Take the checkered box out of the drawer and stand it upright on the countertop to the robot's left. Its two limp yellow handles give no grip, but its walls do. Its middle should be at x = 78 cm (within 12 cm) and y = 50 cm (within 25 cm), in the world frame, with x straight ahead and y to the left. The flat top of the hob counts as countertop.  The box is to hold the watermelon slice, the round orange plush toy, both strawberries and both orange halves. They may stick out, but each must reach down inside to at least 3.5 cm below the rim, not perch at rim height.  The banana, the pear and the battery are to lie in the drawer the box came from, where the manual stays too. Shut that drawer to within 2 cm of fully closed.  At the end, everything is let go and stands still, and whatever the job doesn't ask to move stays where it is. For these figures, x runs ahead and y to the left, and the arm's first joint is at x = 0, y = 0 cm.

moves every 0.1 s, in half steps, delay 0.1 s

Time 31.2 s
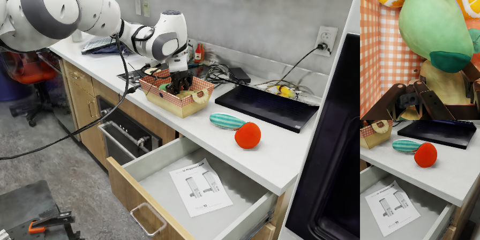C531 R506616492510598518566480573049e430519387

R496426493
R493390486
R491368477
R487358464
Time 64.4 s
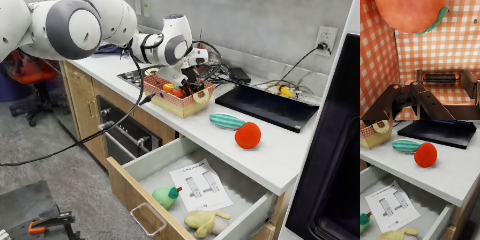C531 R518617493522596518433501574049e440525384

R497500497498500500460
R499500498500502500460
R499500498500502500460
hold
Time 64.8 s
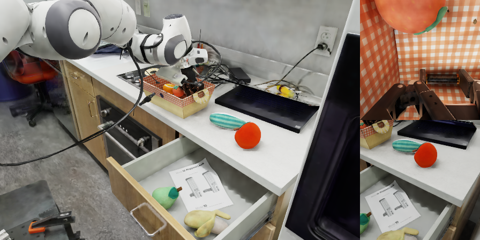C531 R518617493522596518433502574049e440524384

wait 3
R492460492
R486418488
R482376481
R479350476
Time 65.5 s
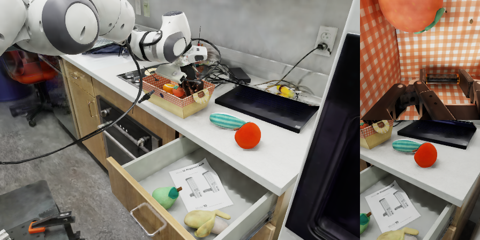C531 R517607493523595519433501575049e438516382

R477340461
R475342452
R480390458495500503490
R486440467493498502490
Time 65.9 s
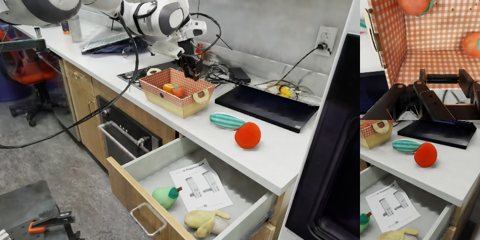C531 R515586489523595520434500575049e435505379

R491480479494498500490
R497502489494496499490
R501506496497496497490
R504498501497496497490
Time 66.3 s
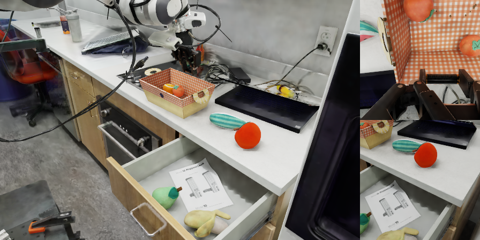C531 R513585486521596518435500576049e434500376

R505494503
R505492503
R505492503
R505492505
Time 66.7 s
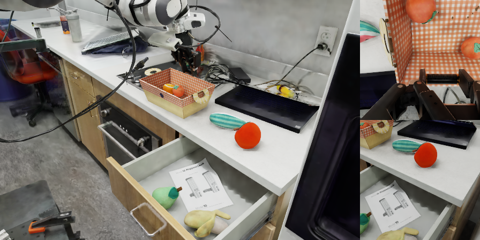C531 R514584486522596518434502575049e434500376

R503494505
R501498502
hold
hold
